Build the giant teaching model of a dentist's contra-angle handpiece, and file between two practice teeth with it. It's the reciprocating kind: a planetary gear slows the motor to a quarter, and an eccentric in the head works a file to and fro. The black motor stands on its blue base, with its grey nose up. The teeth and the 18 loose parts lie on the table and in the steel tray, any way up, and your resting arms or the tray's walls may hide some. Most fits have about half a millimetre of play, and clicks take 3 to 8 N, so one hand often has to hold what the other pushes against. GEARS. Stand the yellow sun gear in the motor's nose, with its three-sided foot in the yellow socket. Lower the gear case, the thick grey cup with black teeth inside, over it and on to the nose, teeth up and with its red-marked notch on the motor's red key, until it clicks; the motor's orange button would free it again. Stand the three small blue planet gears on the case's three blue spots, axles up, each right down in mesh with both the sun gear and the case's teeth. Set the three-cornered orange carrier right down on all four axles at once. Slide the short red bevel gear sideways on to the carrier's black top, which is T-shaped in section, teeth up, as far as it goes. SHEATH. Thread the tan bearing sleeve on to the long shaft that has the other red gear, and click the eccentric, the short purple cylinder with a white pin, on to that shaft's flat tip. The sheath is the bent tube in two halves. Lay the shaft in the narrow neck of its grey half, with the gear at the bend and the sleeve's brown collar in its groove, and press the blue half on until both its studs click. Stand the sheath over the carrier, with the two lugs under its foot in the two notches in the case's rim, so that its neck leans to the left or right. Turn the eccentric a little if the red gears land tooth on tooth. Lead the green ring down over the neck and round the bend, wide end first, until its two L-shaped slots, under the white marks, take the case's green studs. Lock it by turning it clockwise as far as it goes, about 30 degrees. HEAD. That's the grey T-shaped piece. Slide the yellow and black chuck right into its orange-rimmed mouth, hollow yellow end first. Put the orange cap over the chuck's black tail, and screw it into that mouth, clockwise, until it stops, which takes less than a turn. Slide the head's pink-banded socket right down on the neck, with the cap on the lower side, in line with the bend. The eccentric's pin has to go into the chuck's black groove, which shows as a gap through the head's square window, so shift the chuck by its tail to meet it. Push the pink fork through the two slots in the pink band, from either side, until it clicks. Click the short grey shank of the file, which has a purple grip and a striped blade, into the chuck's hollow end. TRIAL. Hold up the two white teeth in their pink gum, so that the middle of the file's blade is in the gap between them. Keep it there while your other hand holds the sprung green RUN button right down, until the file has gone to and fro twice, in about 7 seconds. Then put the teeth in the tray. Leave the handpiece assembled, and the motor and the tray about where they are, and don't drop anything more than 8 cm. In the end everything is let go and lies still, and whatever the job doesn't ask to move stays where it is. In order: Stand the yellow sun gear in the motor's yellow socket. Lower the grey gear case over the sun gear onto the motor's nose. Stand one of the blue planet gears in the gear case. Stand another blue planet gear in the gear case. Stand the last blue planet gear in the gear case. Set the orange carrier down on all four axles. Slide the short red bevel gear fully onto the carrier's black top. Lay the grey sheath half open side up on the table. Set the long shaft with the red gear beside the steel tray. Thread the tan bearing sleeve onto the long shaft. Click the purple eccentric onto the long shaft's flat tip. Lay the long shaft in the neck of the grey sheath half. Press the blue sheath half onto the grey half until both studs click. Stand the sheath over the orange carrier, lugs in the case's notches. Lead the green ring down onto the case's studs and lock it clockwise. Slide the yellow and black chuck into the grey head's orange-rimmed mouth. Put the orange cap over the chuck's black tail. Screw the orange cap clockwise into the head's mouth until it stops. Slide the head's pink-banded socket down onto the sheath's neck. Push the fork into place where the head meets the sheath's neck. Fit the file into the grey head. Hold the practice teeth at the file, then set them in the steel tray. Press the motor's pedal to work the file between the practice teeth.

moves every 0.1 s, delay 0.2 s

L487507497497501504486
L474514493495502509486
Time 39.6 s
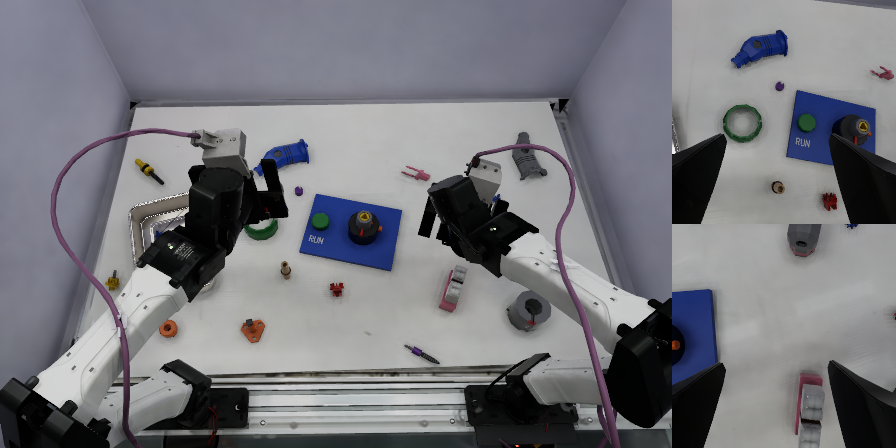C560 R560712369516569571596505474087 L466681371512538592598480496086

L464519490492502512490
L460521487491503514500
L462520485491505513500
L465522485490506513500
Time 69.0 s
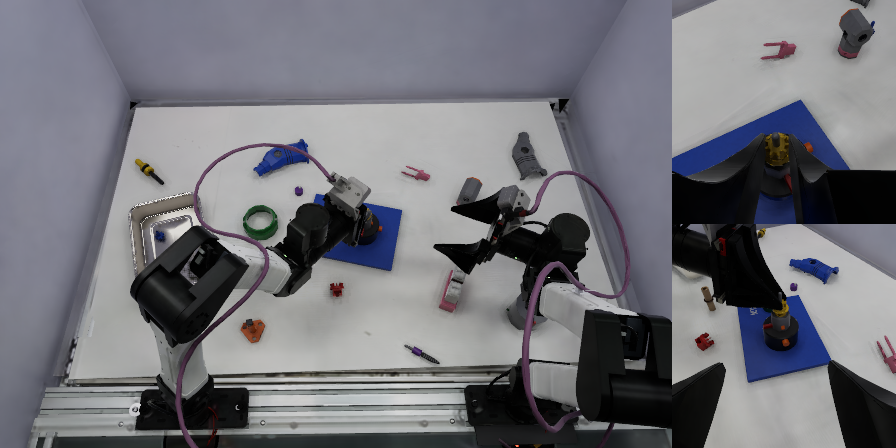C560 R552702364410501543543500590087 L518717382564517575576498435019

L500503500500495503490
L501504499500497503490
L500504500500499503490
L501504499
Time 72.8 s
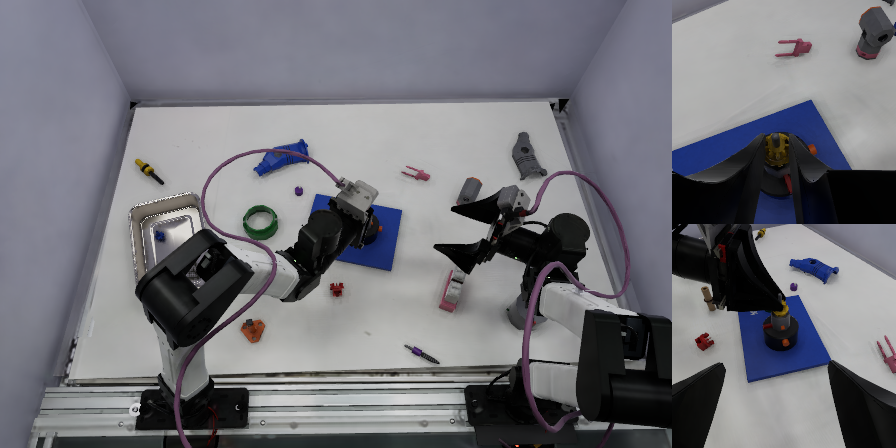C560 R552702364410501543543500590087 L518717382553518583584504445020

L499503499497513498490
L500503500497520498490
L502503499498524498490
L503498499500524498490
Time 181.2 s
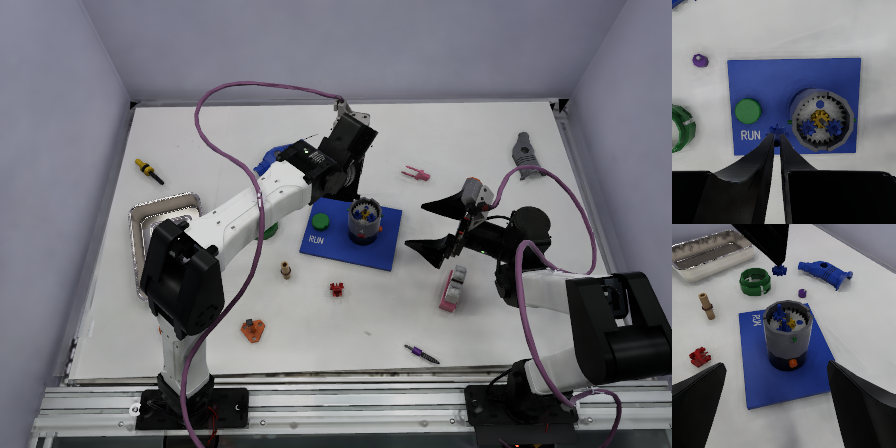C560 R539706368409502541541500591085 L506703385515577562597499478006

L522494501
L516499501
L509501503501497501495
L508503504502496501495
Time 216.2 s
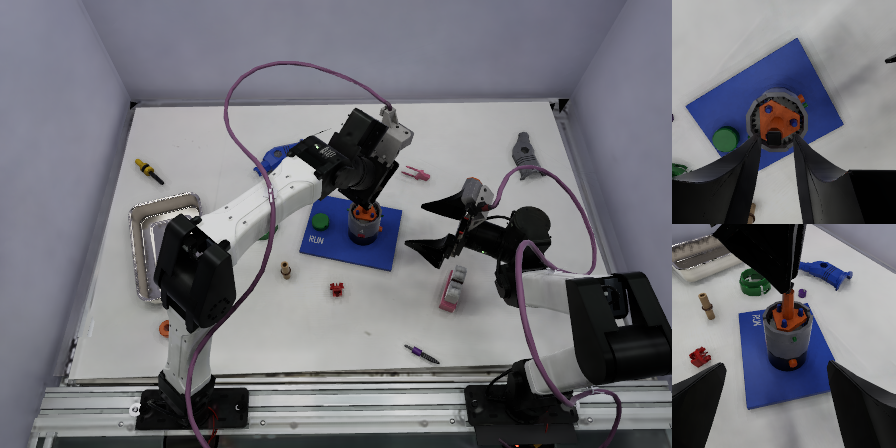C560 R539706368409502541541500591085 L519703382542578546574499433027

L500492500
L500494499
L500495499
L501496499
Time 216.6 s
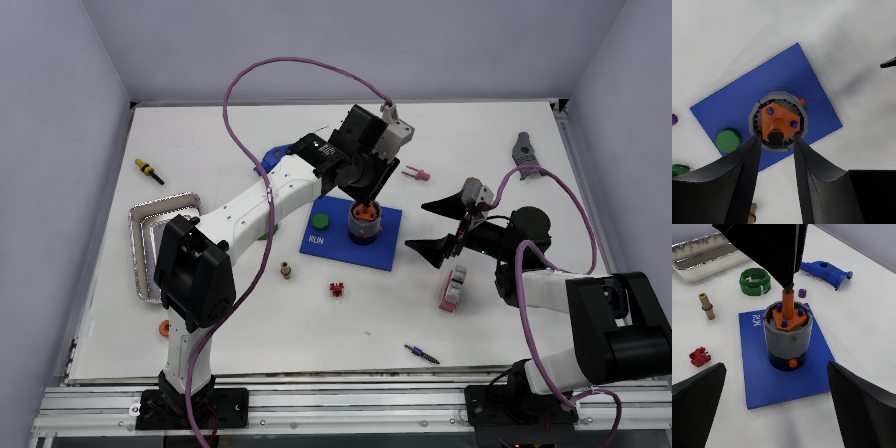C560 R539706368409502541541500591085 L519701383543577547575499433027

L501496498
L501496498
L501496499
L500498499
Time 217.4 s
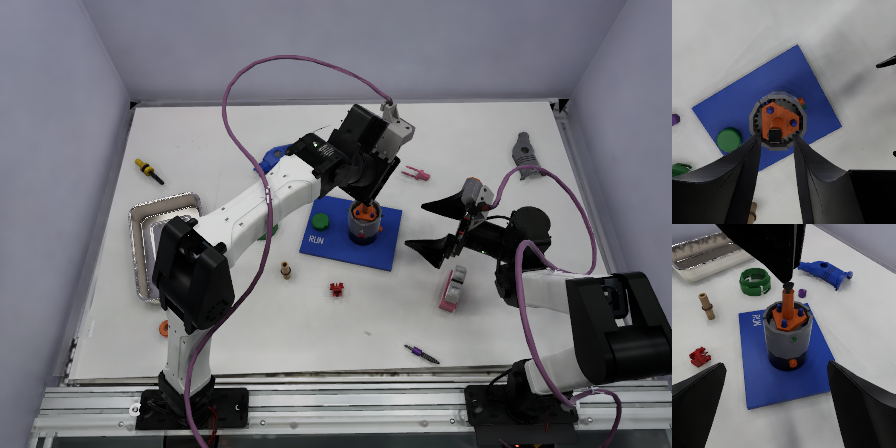C560 R539706368409502541541500591085 L519700383543577548575500433027

R493502496485505502480 L478501492500503484540
R491504496478507502485 L468501488502505478540
R489503495475509502500 L467494492505505473520
R490506497472510501500 L474492495508507471515
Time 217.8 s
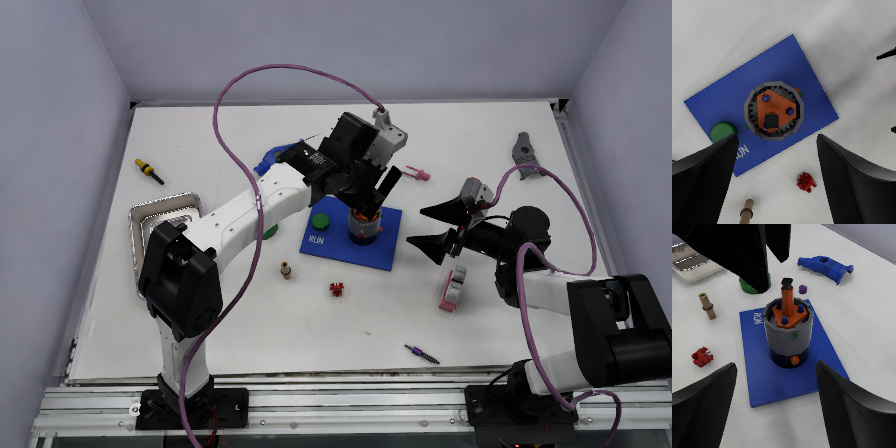C560 R538707368409504542542506590066 L514702379547575546574495433068

R491507499471512500500 L479494493510510470505
R492508500470512498500 L478496491512512471500
R491509498470513497500 L477496489514513472500
R491510497470513496500 L474493488517514474500
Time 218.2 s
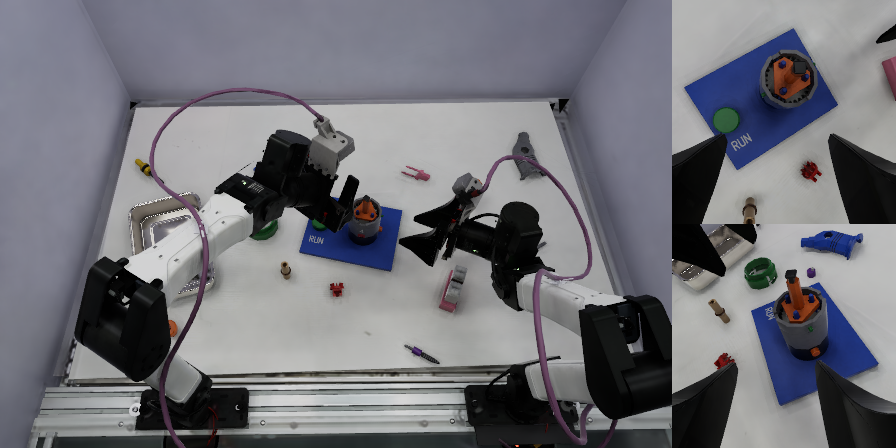C560 R535708366413514547549526583065 L501701374564559549571481432085

R491511495470513495500 L473490486520515475500
R492511495471513494500 L471490483522515478500
R492509495472514493500 L469491481524515481500
R495507496480511494500 L481492485520514487500
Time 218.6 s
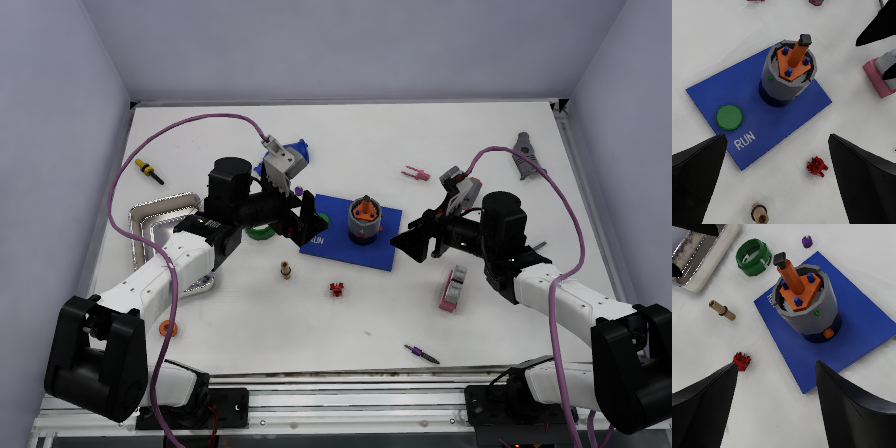C560 R532710365419531550559544568065 L489701370578536552562474426085

R494508495480511493500 L482493484520514490500
R494511494479512491500 L480495483520513492500
R489511494477512488500 L475501480518512494500
R487512493477513486500 L474502481518510496500
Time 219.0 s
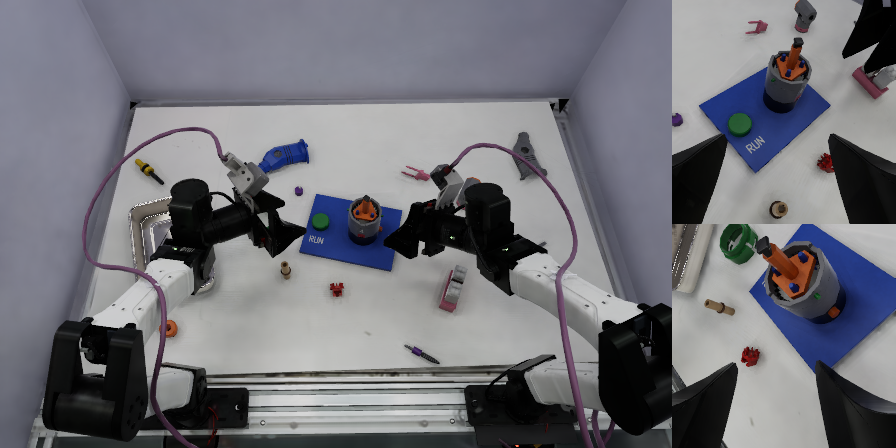C560 R530712364427546550568552552065 L481699367585516550553480417085

R489515492477514483500 L480500482516511498500
R490517490477515481500 L484502482515510500500
R490518489479515479500 L486505484512509501500
R490518488481515478500 L487508485509507501500
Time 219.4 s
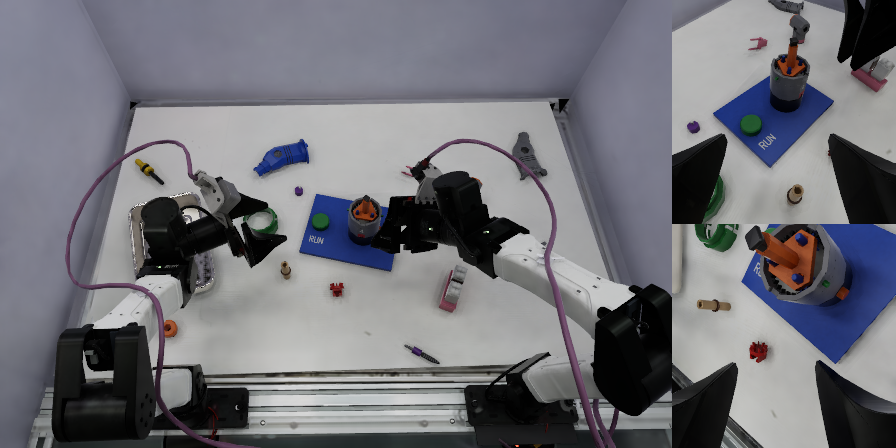C560 R524714362438564546579551535065 L473697364588504548548491413085

R490519486485515475500 L492509488506506501500
R490519486487514473500 L495511491503505501500
R488519485491513473500 L499512493500504501500
R489519486494511474500 L498514494498502500500
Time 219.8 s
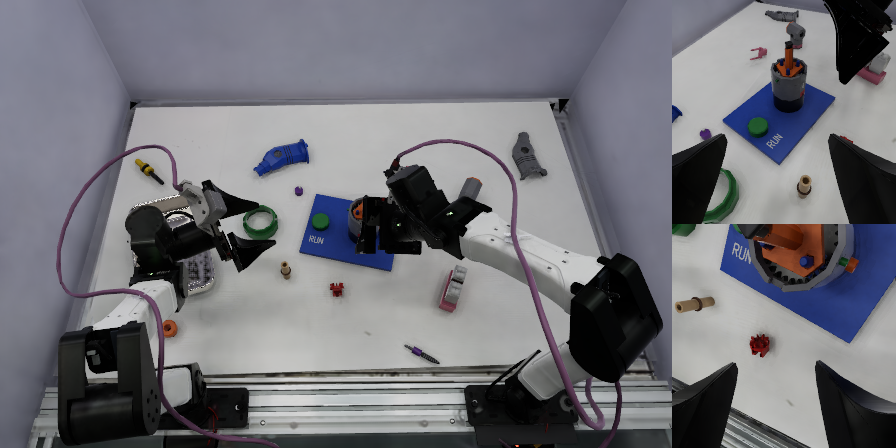C560 R518717359457582539590539519065 L469695361590499544544501410085

R491518486497509476500 L498515496497501500500
R491516487499507478500 L498515496497501500500
R490513489501505481500 L498514497496501500500
R491511490502504485500 L498510498
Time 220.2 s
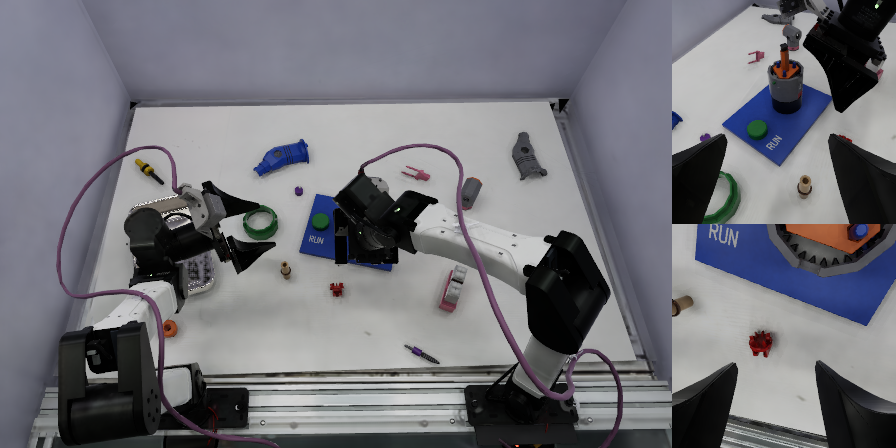C560 R511723354478591535598519512065 L469695360591499542542503409085

R493509491502503487500 L499506499
R496507493502502490500 L500503499
R497505496502501493500
R497504496502501494500
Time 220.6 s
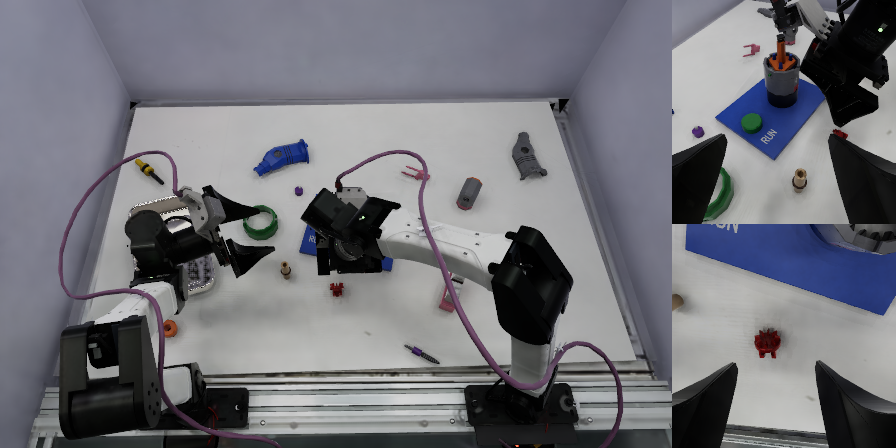C560 R506727351490593536599507511065 L469698359591500541541500409085

R497504496502500495500
R495504496502500495500
R495504495502499495500
R495503497502500496500
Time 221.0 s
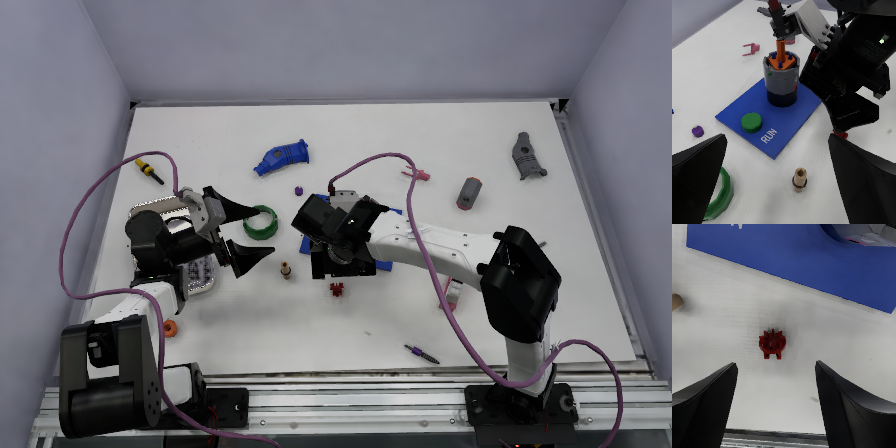C560 R504728350492593536599504511065 L469698359591500541541500409085

R498502498502500496500
R501501499502501497500
R502500499502501497500
R502500499501501497500
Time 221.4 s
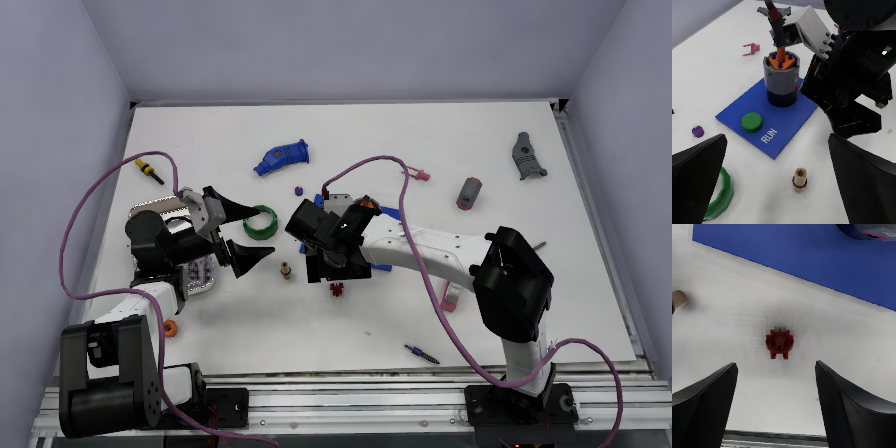C560 R502729349493593537599503512065 L469698359591500541541500409085

R502500499501500497500
R502500499501500497500
R502500499501500497500
hold
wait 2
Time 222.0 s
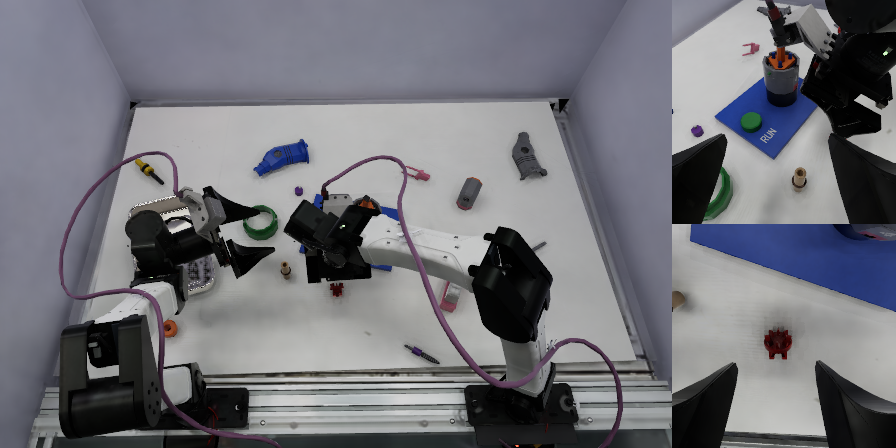C560 R502729349494593537599501512065 L469699359591500541541500409085

hold
hold
hold
hold
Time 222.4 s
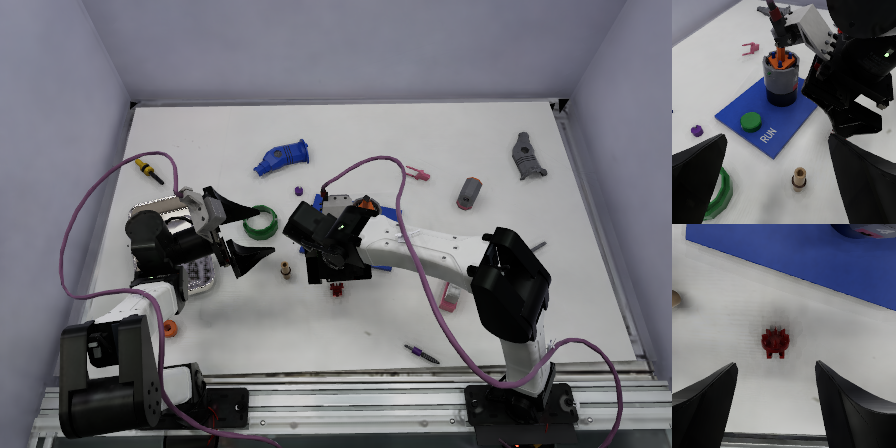C560 R503729349496593538599500512065 L469699359591500541541500409085

R499511500500501500486
R499520500501501501486
R499523500501501501490
R500526500
R500523501
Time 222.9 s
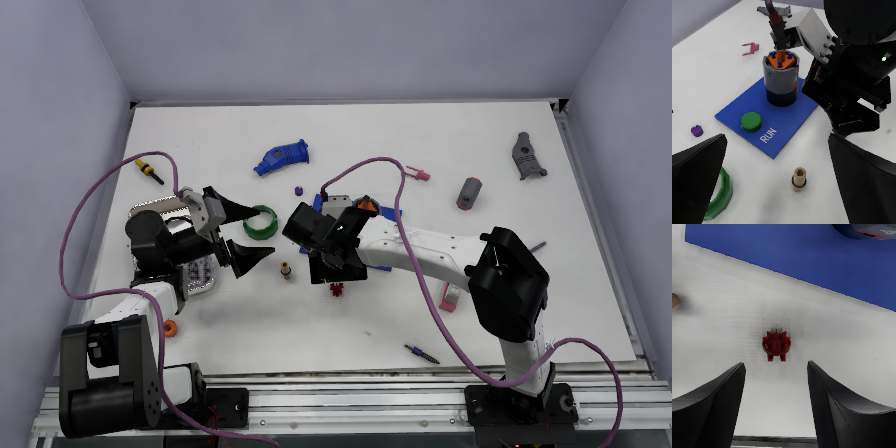C560 R503731349496592538599500511052 L469699359591500541541500409085

R499521502
R500519502
R500517502
R501516501
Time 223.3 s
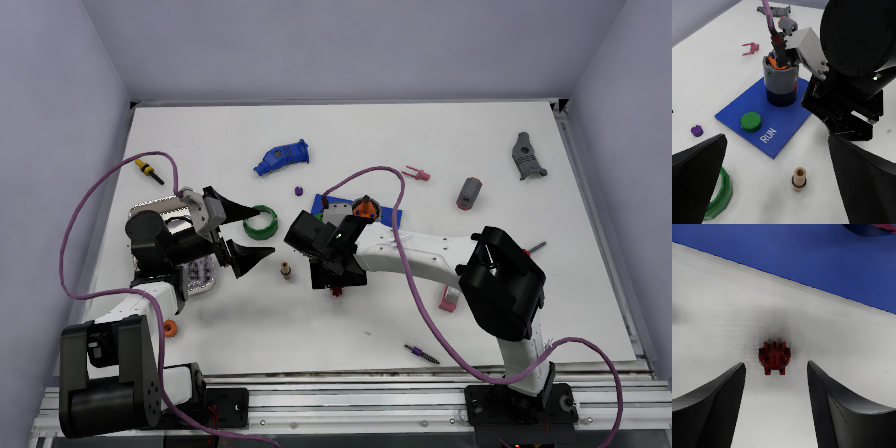C560 R503736349496592538599500511052 L469699359591500541541500409085

R502514501
R503514500
R503515500
R503513500
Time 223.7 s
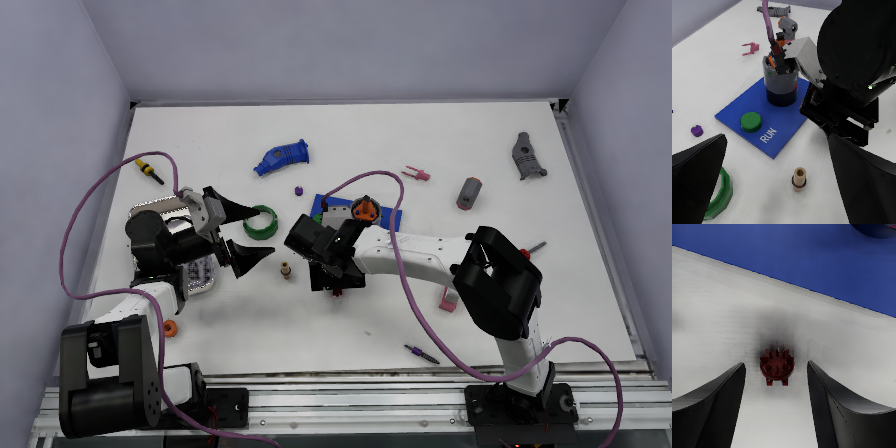C560 R502739349495592538599500511052 L469699359591500541541500409085

R503511500
R503508500
R504507500
R504507499
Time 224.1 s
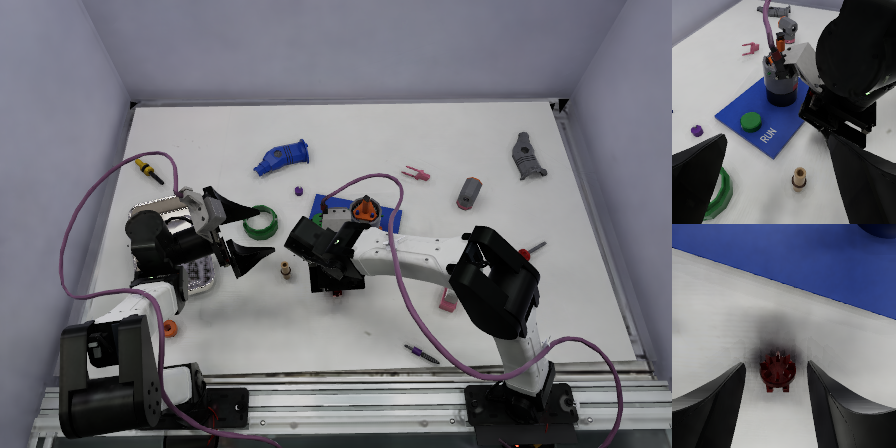C560 R502741349495592538599501511052 L469699359591500541541500409085

R504505500
R502502501
hold
hold
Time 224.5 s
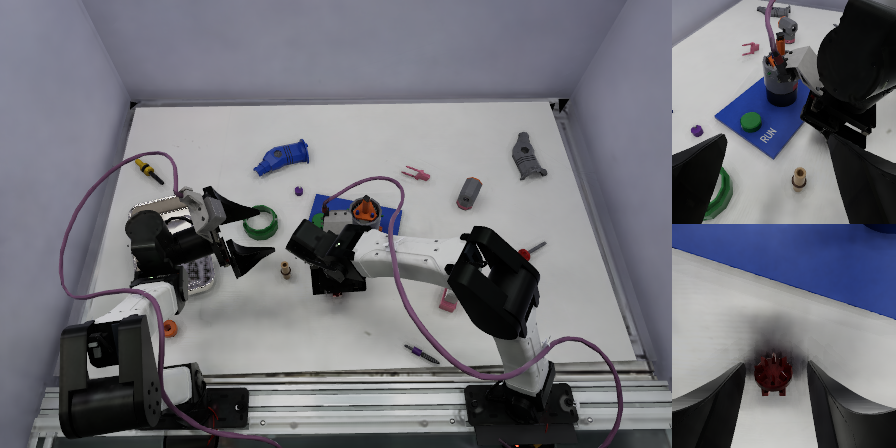C560 R503743349496592538599500511052 L469699359591500541541500409085

hold
hold
R501500500500501500460
R501500500500500500460
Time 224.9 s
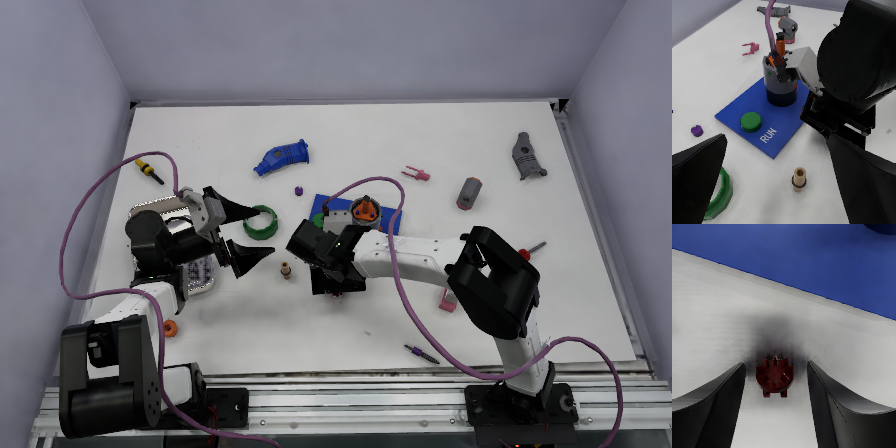C560 R502743349495592538599501511052 L469699359591500541541500409085

R501499500500500500460
R501499500500500500472
R500499500500500500472
R500499500500500500472
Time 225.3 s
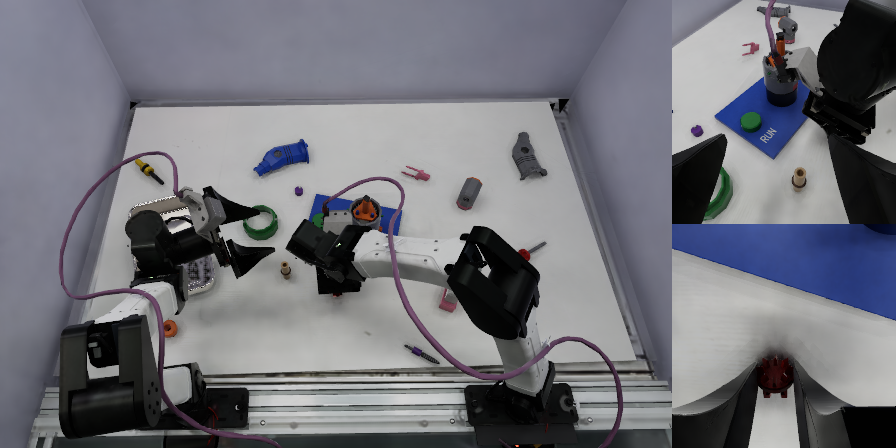C560 R503743349495592538599501511029 L469699359591500541541500409085

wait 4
R500489499
R500479498
R501460500502498505490
R500441504504497511490
R497427510509495519490
R497425511511493524490
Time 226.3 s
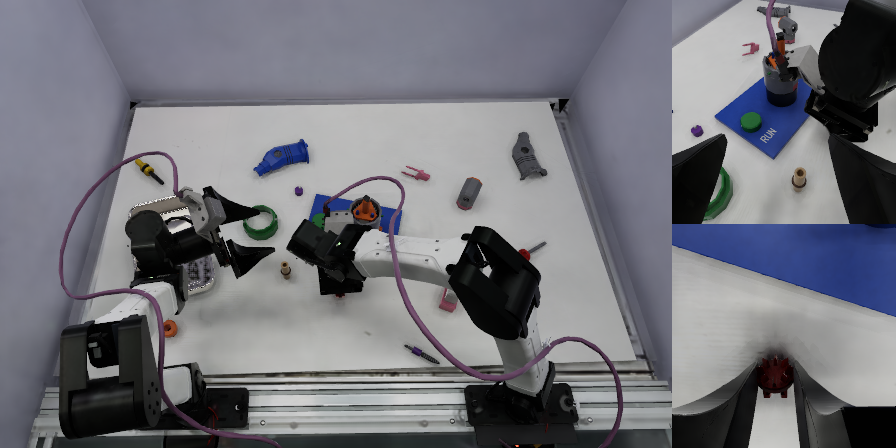C560 R504741348496592538599500511029 L469699359591500541541500409085

R499438512512491525490
R495449513513490525490
R491455516516489525490
R487454518518488526490
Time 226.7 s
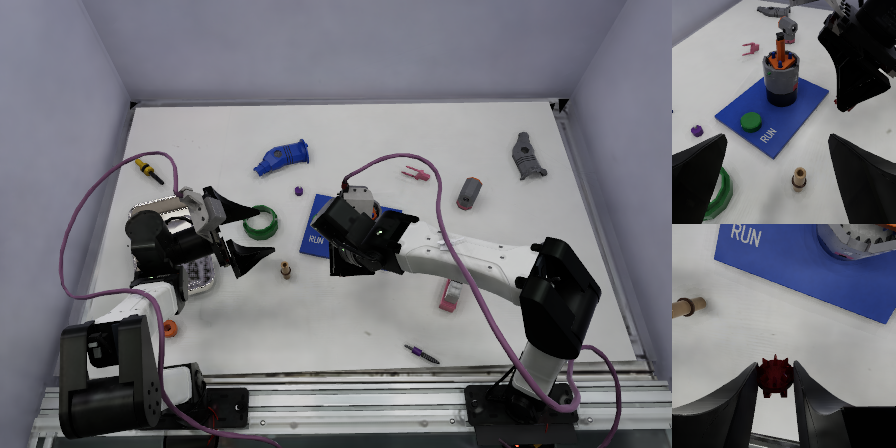C560 R506721352477585547597518515029 L469699359591500541541500409085

R486452521521488527490
R485448524523488527490
R484447525526488526490
R484446525528487525490
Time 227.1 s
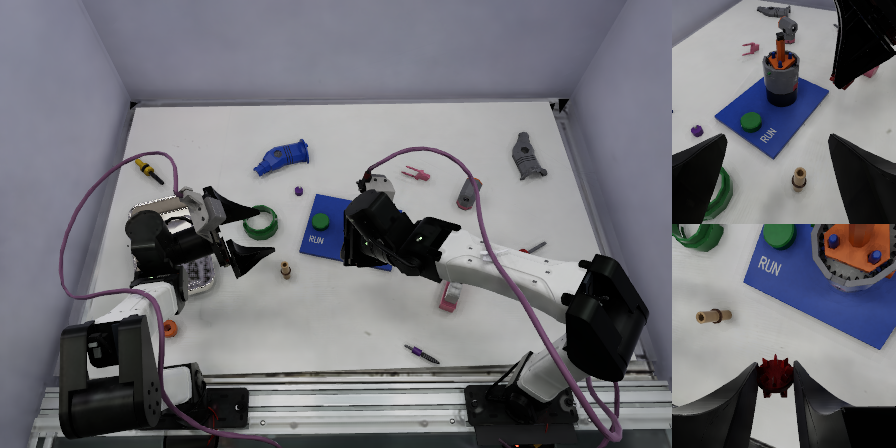C560 R508713356459572556591533524029 L469699359591500541541500409085

R485446526530487523490
R487444527531487521490
R488443528533487519490
R489442528535487518490
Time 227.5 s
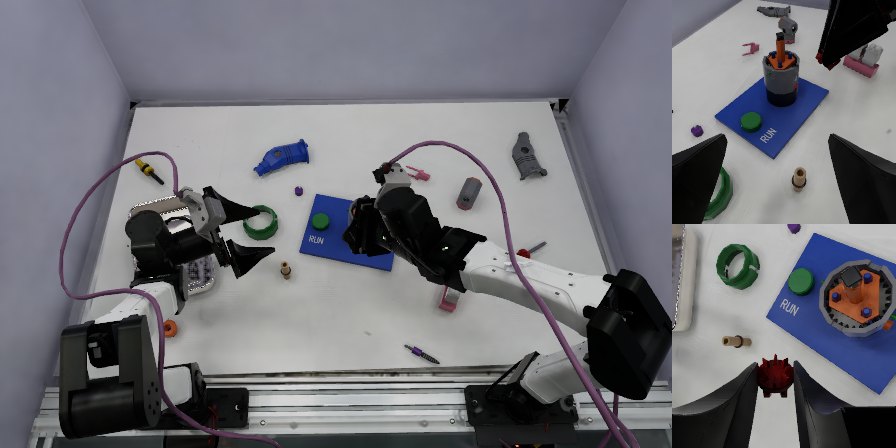C560 R508706364445552565583541537029 L469699359591500541541500409085

R491442527537487515490
R493442527538488513490
R493446528539488509490
R494453527538488505490
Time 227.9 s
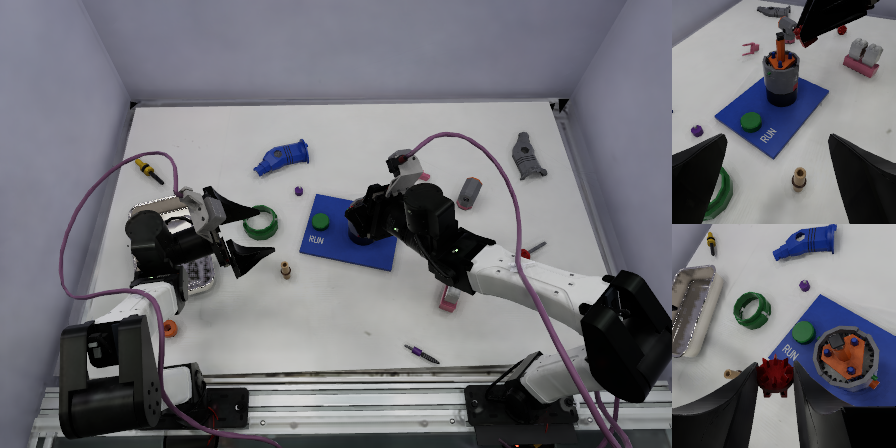C560 R509699373437529572576539551029 L469699359591500541541500409085

R494465524535489501490
R495471519533489499490
R494475513530490499490
R494479510527490498490
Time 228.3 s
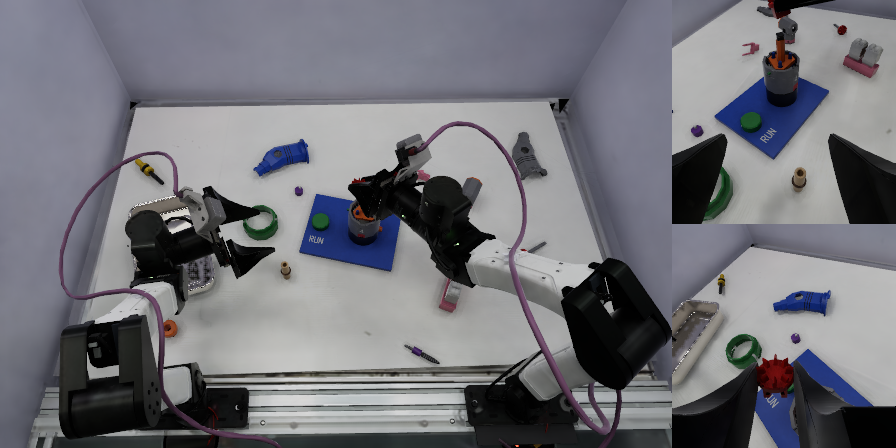C560 R510691383432507573572525564029 L469699359591500541541500409085

R493484505524491499490
R493487503521491499490
R493493499518492499490
R494496498516493500490
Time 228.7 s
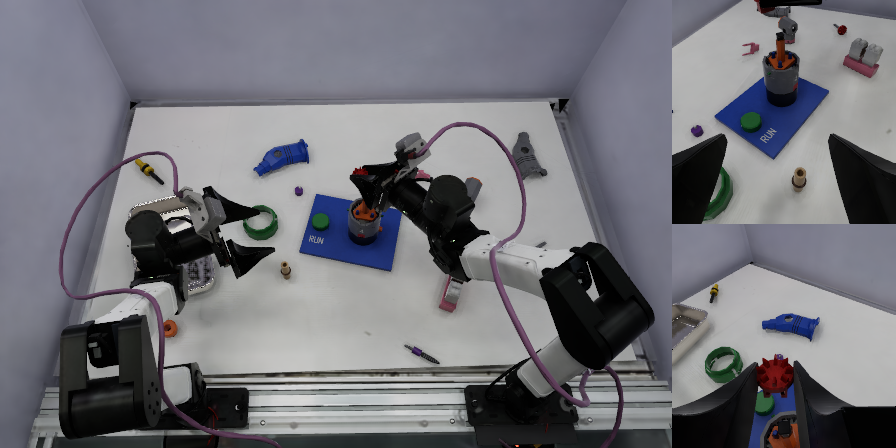C560 R511691388429497571570511571029 L469699359591500541541500409085

R494494496513494501490
R494494496511494501490
R494492496509495502490
R495493497509495502490
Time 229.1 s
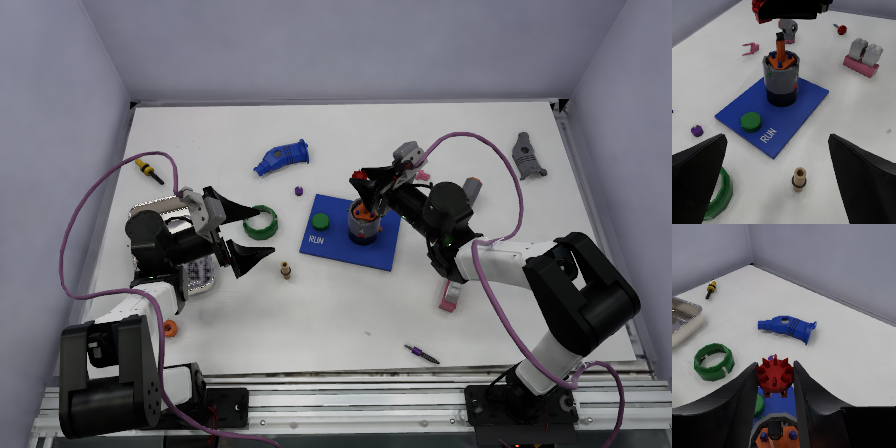C560 R510694388427494568568504573029 L469699359591500541541500409085

R495497497507496502490
R495499497507496502490
R495498496507496502490
R495494497507496502490
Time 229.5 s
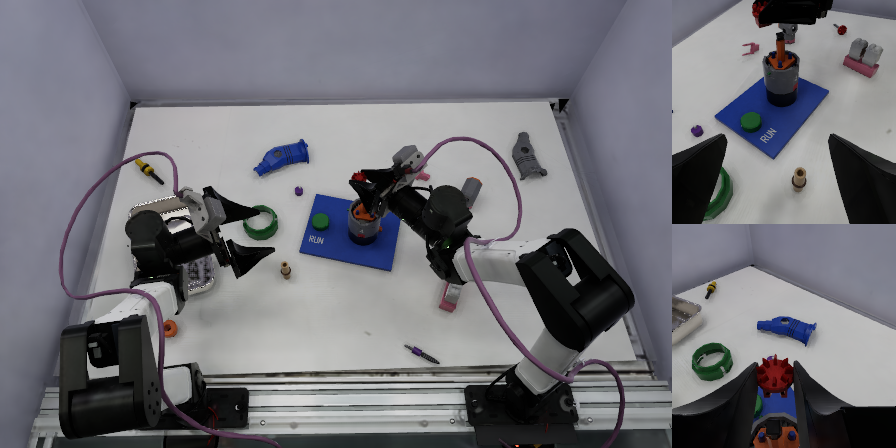C560 R510696388427492568568502574029 L469699359591500541541500409085

R495491497507496502490
R495488497507496502490
R495489497506496502490
R495490497506496501490
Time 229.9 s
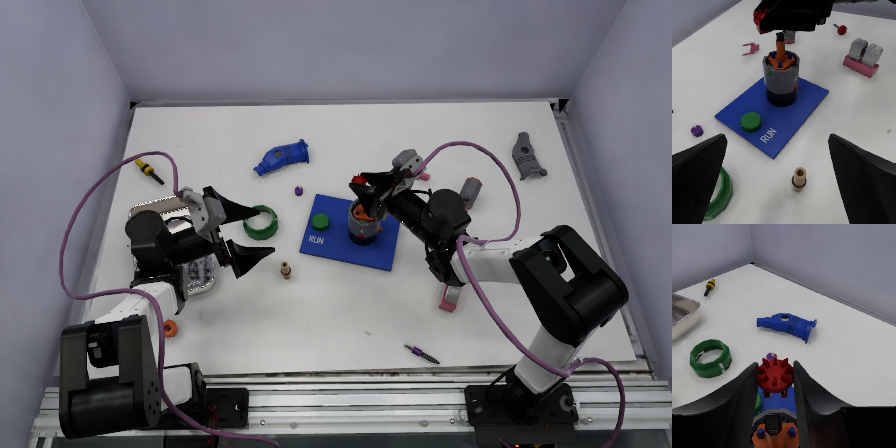C560 R510698388427492568568502574029 L469699359591500541541500409085

R495490497506496501490
R496491497505496501490
R497493498504497501490
R498495499502498501490
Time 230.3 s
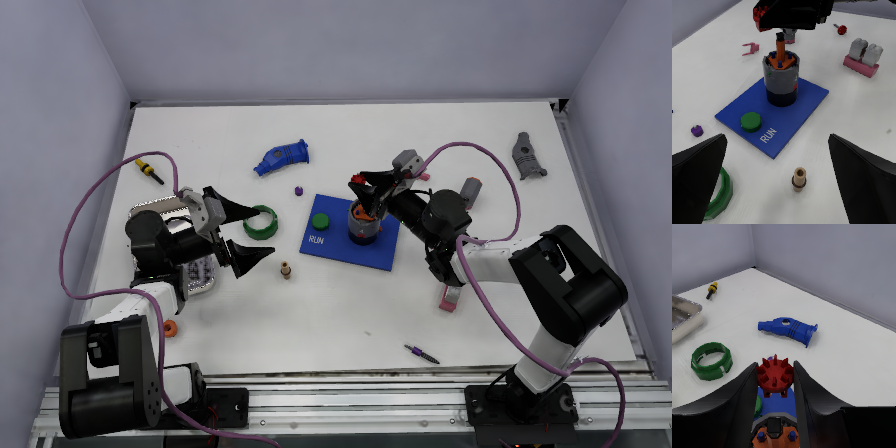C560 R510696388426489566567501575029 L469699359591500541541500409085

R499497500
hold
hold
hold
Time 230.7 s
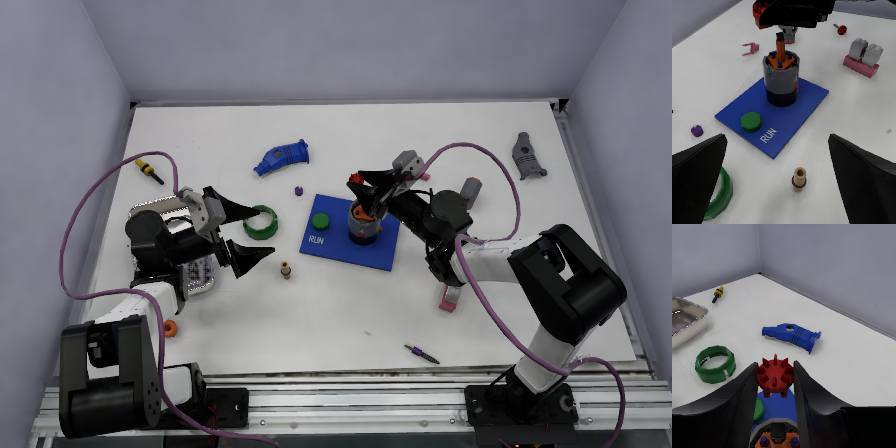C560 R509695387424487564565499576029 L469699359591500541541500409085

R501505501
R501510501499501499490
R500514500
R500515499
R500514498
R501511497
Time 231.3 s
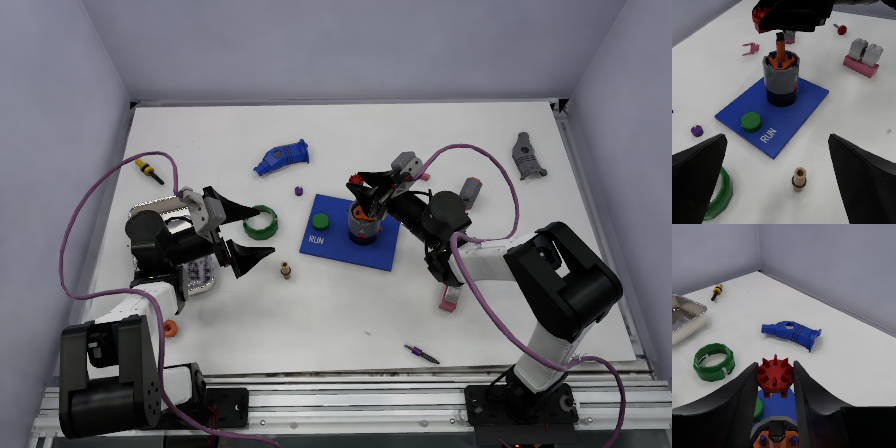C560 R509697388424488564565499576029 L469699359591500541541500409085

R503510498
R504509499499502499490
R504508499
R503509498
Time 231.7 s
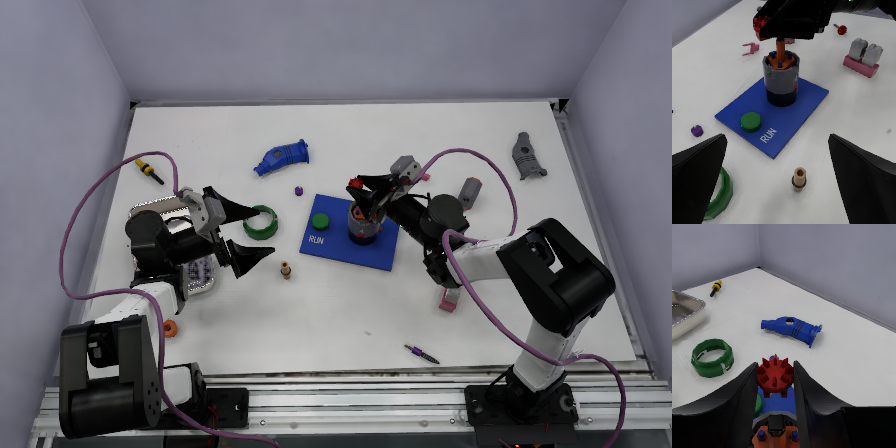C560 R509700388424488564565499576029 L469699359591500541541500409085

R503511497
R503510497
R503509498
R502506499
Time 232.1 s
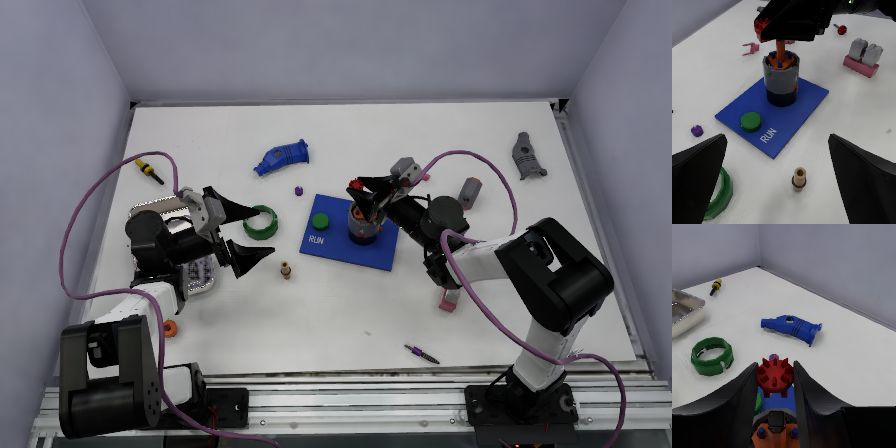C560 R509701387424488564565499576029 L469699359591500541541500409085

R502504499
R502505499
R502505499
R502505499
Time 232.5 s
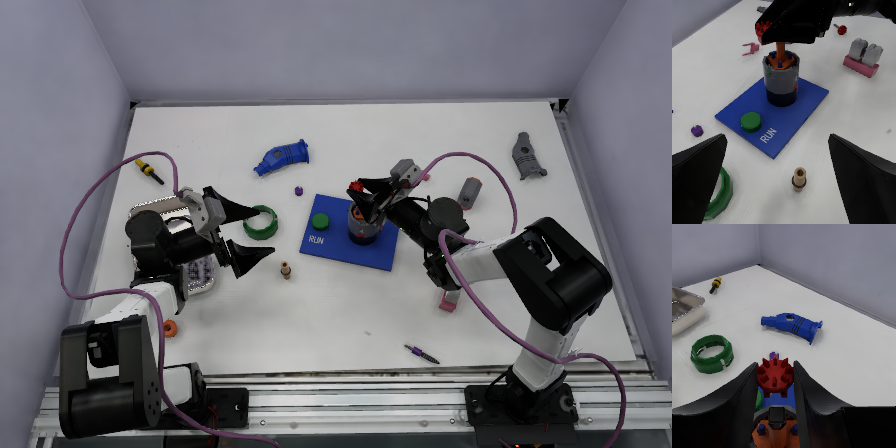C560 R509702387424488564565499576029 L469699359591500541541500409085

R501504499
R501502500
hold
hold
